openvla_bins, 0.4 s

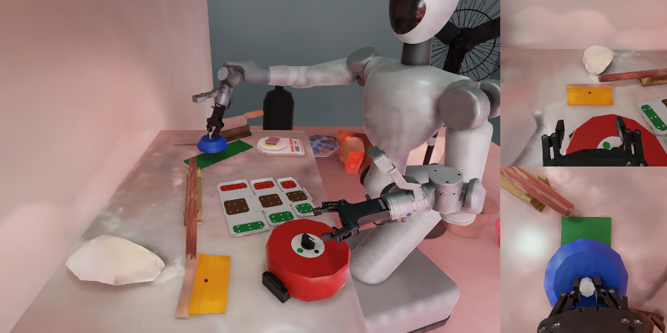R -170 -142 1299, -31 94 16, -73 -34 60, 19. L 160 124 645, -95 28 13, -4 -54 84, 70. Camera 646, -1 -86 -51

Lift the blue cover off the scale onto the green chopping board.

124 146 136 127 129 128 28 128 128 128 128 128 128 255
